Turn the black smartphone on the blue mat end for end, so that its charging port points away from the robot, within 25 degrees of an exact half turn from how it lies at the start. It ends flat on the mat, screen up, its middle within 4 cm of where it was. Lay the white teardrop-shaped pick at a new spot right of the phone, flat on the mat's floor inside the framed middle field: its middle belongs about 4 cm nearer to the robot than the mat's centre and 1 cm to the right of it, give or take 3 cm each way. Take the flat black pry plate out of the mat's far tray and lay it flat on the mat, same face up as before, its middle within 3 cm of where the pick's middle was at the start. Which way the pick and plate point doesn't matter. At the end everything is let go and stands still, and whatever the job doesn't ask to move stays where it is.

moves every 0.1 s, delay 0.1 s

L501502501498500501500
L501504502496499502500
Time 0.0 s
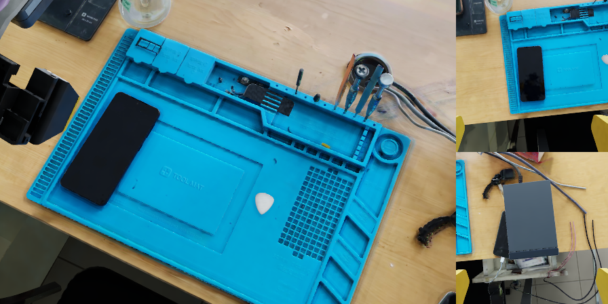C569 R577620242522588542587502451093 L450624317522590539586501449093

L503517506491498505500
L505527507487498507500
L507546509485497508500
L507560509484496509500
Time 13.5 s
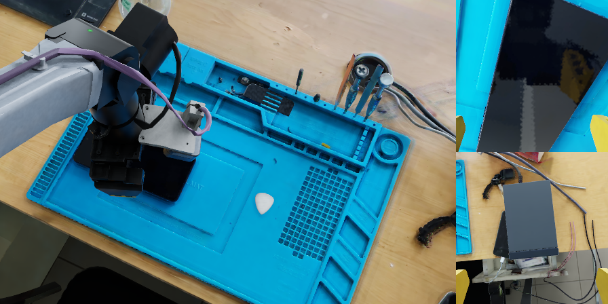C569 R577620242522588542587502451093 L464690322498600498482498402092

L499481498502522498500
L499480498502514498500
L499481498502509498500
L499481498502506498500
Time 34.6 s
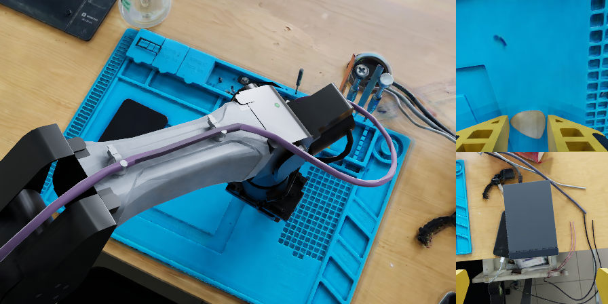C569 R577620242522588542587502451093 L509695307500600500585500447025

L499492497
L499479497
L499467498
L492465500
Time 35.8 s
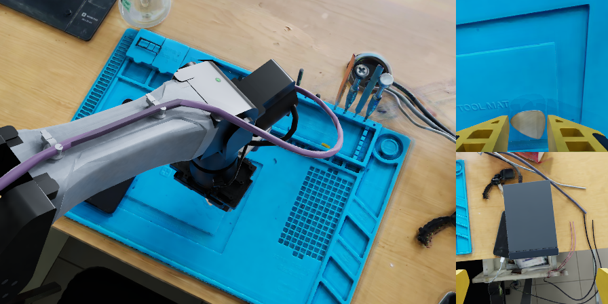C569 R577620242522588542587502451093 L491692308494600496584502446025

L504507507504500494500
L505505507503500495500
L505502508503499495500
L504501506502499496500
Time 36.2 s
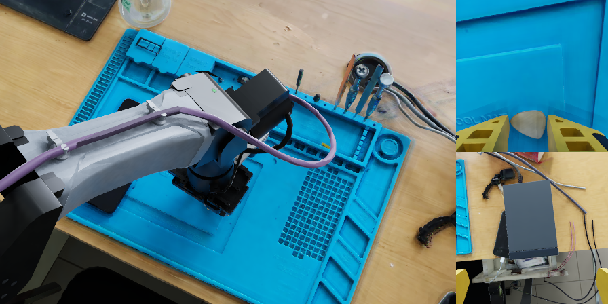C569 R577620242522588542587502451093 L491695308495600496584502445025

L504501506502499496500
L504501506502499496500
L504501506502499496500
L504501506502499496500
L504501506502499496500
L504501506502499496500
L504501506502499496500
L504501506502499496517
L504501506502499496517
L505501506502499496511
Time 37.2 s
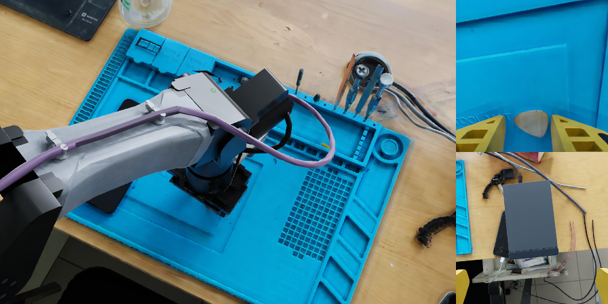C569 R577620242522588542587502451093 L490695309494600498584504445035

L508501504501499494500
L508501504501499494500
L508501504501499494500
L508491504501499495500
L508480504501499495500
L508461504501499494500
L510442505502499494500
L513440513504498493500
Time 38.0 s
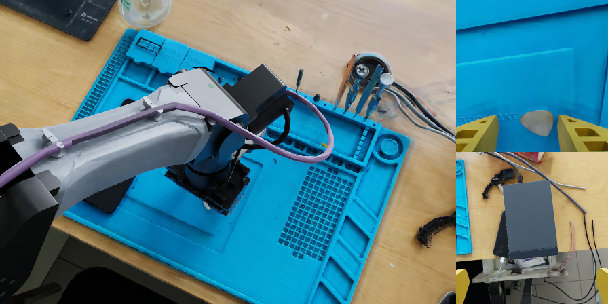C569 R577620242522588542587502451093 L491693310494600499584504446041

L513445517505496493500
L519461532508495493540
L525473546509493493540
L530486560511492494532
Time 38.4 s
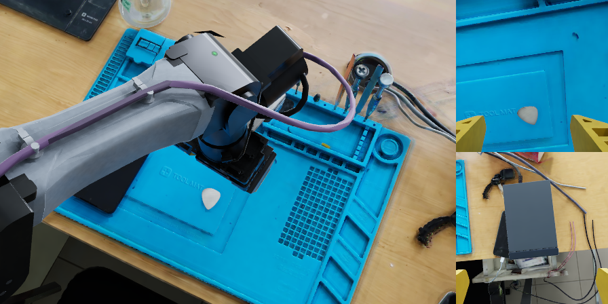C569 R577620242522588542587502451093 L499680318503600506584501446070

L529498567511490496513
L522502557510490496507
L519498548511490495500
L510492531509492495500
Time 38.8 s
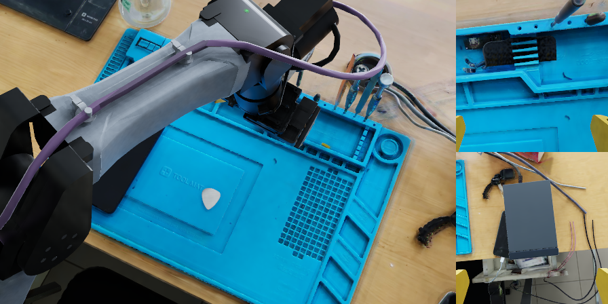C569 R577620242522588542587502451093 L508683335505599515587503450092

L507488522507493495500
L504487516505494496500
L503488515504495496500
L503488514504495496500
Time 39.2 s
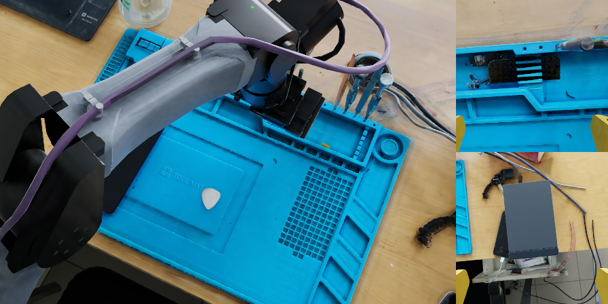C569 R577620242522588542587502451093 L510683338506598519588504452092

L502490512504495497500
L502490512503495497500
L502490512503495496500
L502490511503496496500
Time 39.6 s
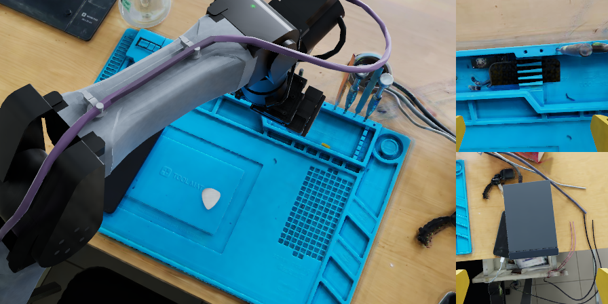C569 R577620242522588542587502451093 L510683339506598519588504453092

L501490511503496496500
L501490511503496496500
L501490511503496496500
L501490510503496496500
L501490510503496497500
L501490509502496497500
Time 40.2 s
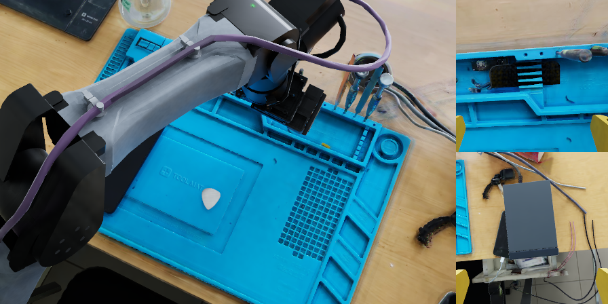C569 R577620242522588542587502451093 L510683340506598520588504453092

L501490508502496497500
L502490508502496497500
L501491507502497497500
L501491507502497497500
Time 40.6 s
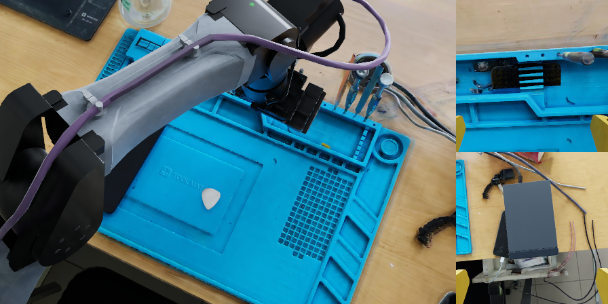C569 R577620242522588542587502451093 L510683340506598520589504454092

L501491507502497497500
L501491507502497497500
L501491507502497497500
L501491507502497497500
L502491507502497497500
L503491505502498498500
L503493503
L502495501
